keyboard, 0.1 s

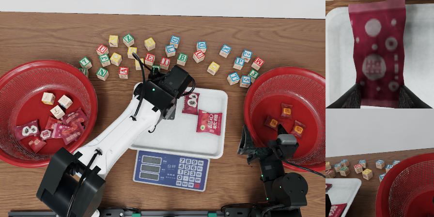R 305 727 215, -6 7 100, 99 9 6, 100. L 7 776 299, -5 93 36, 99 9 -10, 36. Camera 913, 4 94 35, 100 -4 0

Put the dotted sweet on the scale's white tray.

L> f3 x3
